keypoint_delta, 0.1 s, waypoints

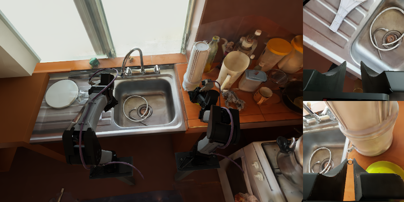R 222 824 557, -30 23 93, 92 34 21, 12. L -251 782 434, -29 89 35, 78 1 63, 30. Camera 1085, -2 86 52, 100 2 0

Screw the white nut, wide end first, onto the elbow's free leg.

R496494506509501502487492498 L500501500503499502496499497
